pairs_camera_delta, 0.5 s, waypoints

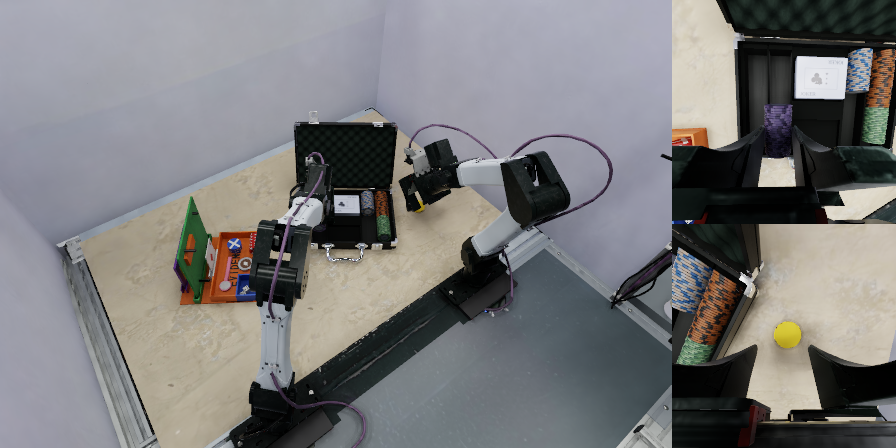R 254 -68 1249, -31 11 94, 85 -42 33, 82. L -49 -20 1169, 0 -6 100, 100 -1 0, 39. Camera 980, 1 -62 -78

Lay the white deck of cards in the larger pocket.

R: position x=+0 y=-24 z=-1 rotation rx=+4.7 ry=-0.4 rz=+3.2 grip=+1 | L: position x=+1 y=-2 z=+1 rotation rx=+0.1 ry=+0.0 rz=+0.6 grip=-14
